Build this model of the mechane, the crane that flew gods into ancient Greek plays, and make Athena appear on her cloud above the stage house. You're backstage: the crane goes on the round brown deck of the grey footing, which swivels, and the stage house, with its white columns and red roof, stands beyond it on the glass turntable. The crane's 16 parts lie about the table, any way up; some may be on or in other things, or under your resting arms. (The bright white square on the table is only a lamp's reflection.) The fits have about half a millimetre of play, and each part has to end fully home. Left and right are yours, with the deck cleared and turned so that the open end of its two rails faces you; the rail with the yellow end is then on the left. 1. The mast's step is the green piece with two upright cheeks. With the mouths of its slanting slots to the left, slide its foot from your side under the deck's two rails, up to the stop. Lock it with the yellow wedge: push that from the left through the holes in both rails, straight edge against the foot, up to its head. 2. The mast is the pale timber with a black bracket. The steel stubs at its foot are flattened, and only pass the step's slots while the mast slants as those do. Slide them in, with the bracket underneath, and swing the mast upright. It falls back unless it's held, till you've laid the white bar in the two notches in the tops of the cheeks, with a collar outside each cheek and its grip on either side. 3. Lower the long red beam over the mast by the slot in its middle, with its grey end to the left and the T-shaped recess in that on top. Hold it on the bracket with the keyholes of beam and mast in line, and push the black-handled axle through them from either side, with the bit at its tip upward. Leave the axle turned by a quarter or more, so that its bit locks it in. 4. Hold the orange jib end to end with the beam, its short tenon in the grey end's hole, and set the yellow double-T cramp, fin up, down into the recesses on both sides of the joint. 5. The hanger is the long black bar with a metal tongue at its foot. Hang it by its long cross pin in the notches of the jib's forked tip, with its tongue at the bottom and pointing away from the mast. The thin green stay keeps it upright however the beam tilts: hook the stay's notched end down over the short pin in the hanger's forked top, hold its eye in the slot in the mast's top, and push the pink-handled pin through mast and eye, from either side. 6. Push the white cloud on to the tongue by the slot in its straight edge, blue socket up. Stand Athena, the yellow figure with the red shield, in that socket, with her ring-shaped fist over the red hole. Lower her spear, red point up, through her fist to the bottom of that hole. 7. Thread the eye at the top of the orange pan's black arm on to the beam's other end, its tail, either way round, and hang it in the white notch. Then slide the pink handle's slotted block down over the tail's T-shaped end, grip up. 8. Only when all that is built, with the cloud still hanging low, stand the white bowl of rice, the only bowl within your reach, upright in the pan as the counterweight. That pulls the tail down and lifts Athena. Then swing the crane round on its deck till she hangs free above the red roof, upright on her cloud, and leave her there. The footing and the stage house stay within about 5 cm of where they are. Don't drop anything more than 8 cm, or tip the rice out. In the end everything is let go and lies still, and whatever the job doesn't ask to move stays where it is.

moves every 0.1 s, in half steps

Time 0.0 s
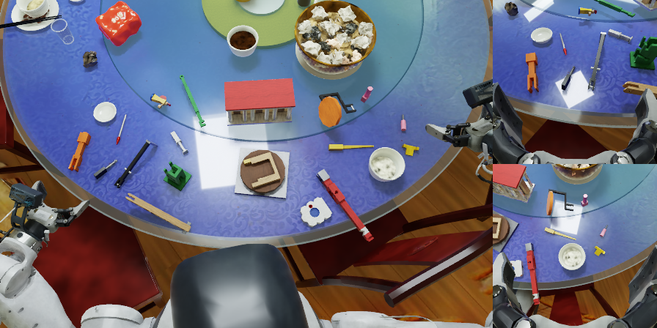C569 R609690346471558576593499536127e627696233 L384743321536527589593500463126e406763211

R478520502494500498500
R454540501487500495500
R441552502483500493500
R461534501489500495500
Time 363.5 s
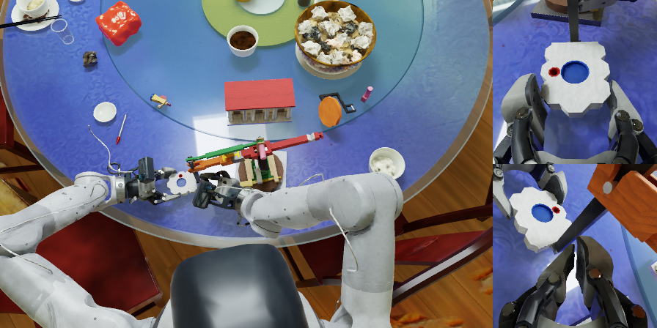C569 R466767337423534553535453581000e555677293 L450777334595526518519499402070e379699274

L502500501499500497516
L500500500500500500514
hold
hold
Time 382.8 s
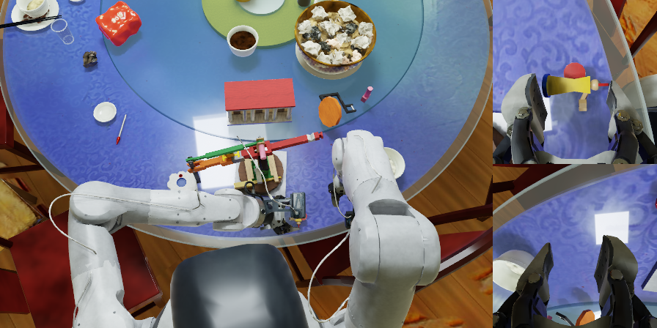C569 R568763318511598486401511501047e554648267 L538780310579560509502512401069e415713297

L499512497
L498514499
L498514499
L497514501
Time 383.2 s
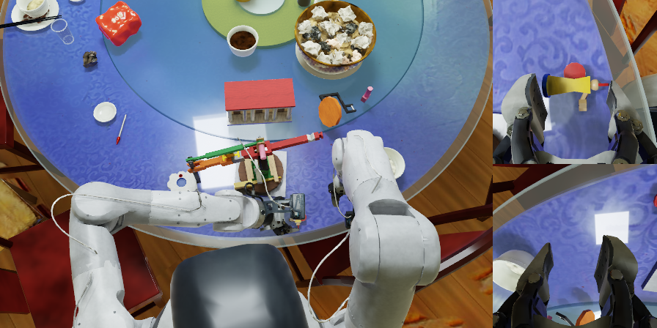C569 R568763318511598486401511501047e554648267 L538782310579560509502512401069e415714297

L498514499
L498512499
L498508499
L497504501
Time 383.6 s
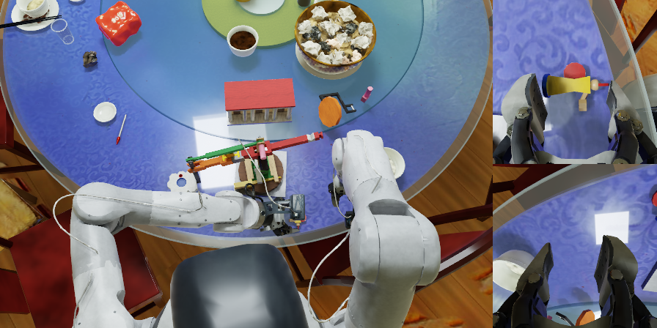C569 R568763318511598486401511501047e554648267 L538783310579560509501512401069e415715297

L497504501
L497504501
L497504501
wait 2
L500500500502500501516
L500500500502500501516
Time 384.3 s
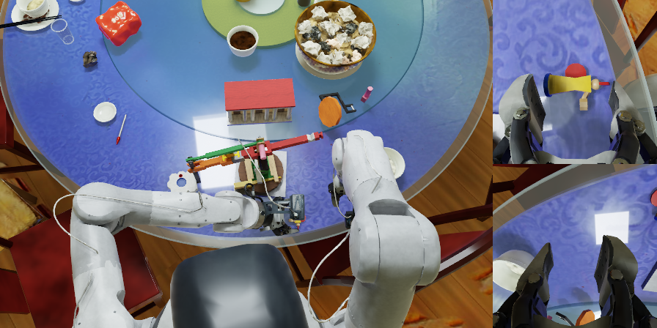C569 R568763318511598486401511501047e554648267 L538784310579561509502513401078e415715297

L499500497500502500511
hold
hold
hold
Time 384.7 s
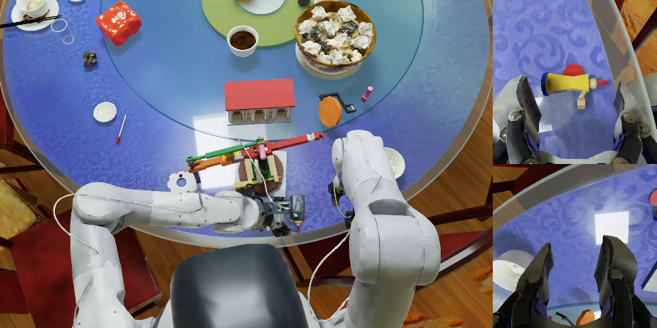C569 R568763318511598486401511501047e554648267 L538784310579560508501513401084e415715297

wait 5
R473512502500500504500 L489492500
R445524501500500511500 L477482497
R434530499497498512500 L474478496
R434530499497498512500 L474478494
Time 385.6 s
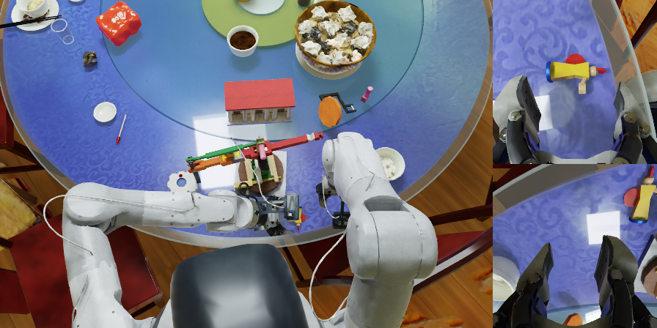C569 R558767318504599486400504501047e554650269 L533781310579561509501513401084e411712296

R433530501499498513500 L474476494
R437528500500498511500 L476476495
R435528499498498510500 L469484496
R439526501498498510500 L462492497
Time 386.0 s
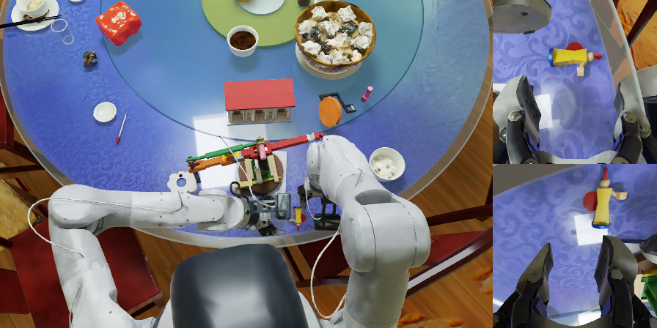C569 R545772318496599485400496500047e553652273 L527777309579561509501513401084e405710294

R448522500499498508500 L461498499e463504480
R459518500500498506500 L470500499e469508481
R478510500e510506508 L475498498
R494504500e511502505 L477496497
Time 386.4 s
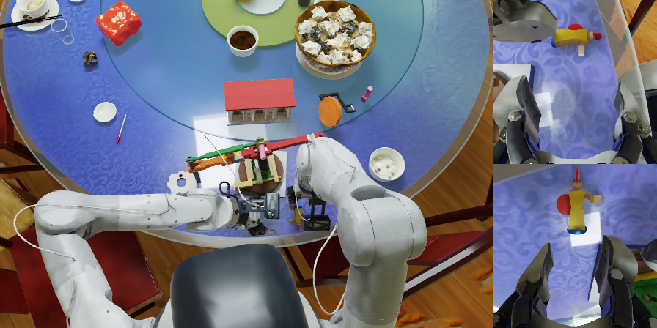C569 R538775318493599485400492499047e553654275 L520778309579561509501513401084e399710291

L479498498
L482500497
L486500497
L488498497
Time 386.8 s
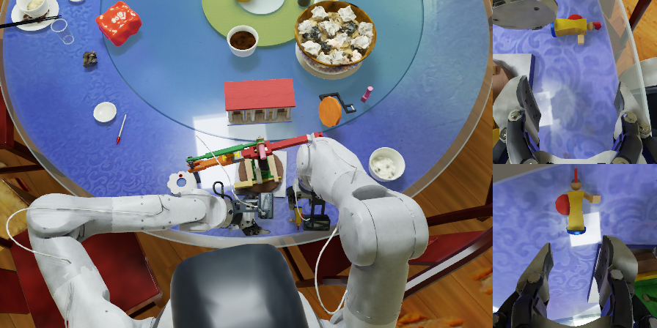C569 R538775318492599485400492499047e553654275 L517777309579561509501513401084e395709289

L488498497
L488500497
L490500498
L494500498
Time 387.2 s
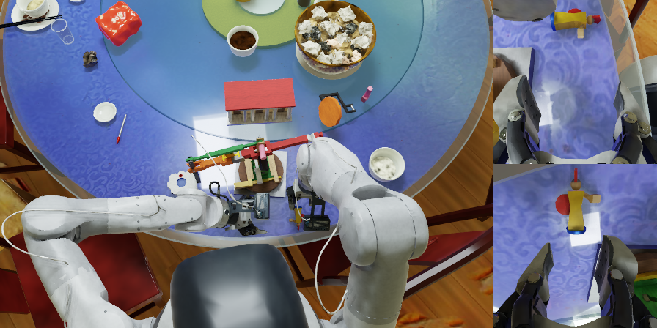C569 R538775318492599485400492499047e553654275 L514778309579561509501513401084e394709288

hold
hold
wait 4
R499516497
R497530497499500502500
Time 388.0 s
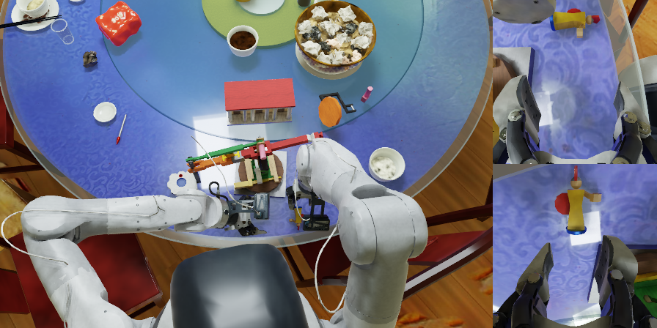C569 R538777319492599485400492499047e553655276 L514777309579561508501513401084e393709287

R497532492
R498520495
R498516495
R498516495
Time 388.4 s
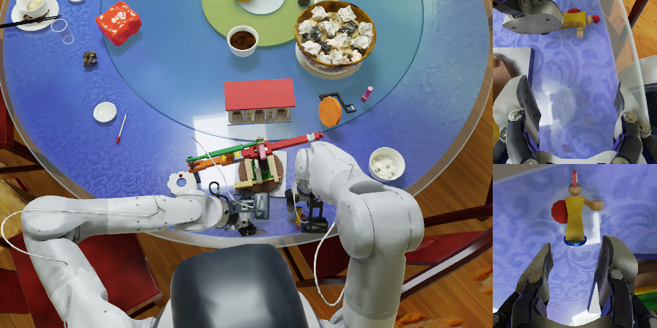C569 R538781318492599485400492499047e553657278 L514777309579561508501513401084e393709287

R498516495
R498514495
R498514495
R498516495
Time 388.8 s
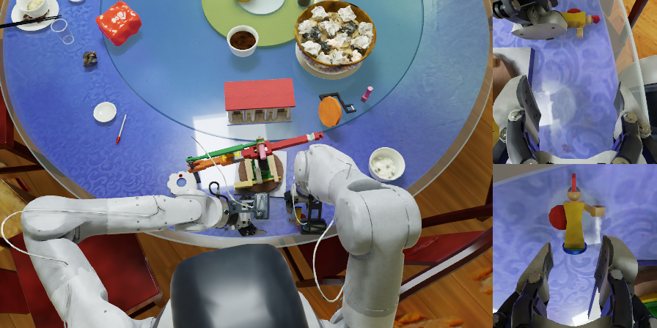C569 R537784318492598485400491499047e553658280 L514777309579561508501513401084e393709287

R500514496
R500506496500502500460
R502502496500502500460
R502500496500500500466
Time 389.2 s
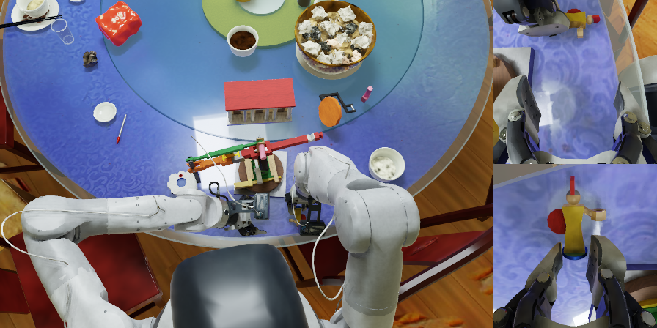C569 R537786317491598485400491500026e553659280 L514777309579561508501513401084e393709287

R501500498500500500475
R501500498500500500475
R501500498500500500475
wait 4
R501478498 L497468492514508502500
R500456500 L496436483528516505500
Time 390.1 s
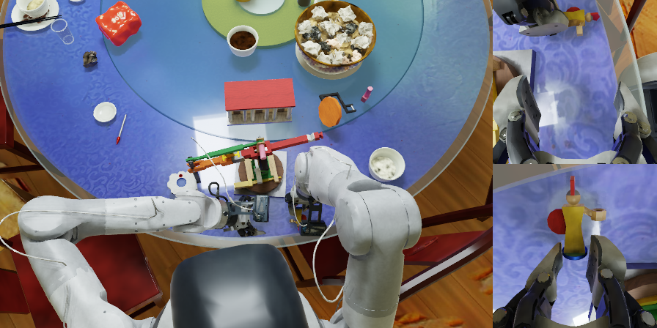C569 R537783317491598485400491500026e553658279 L513774308579561509497519402084e392706287

R500442504 L496418479533520505495
R498442504 L495416481533520503495
R485420511495512511490 L494420482534520505494e477472482
R472398516490524520490 L495420481534520505494e480476481
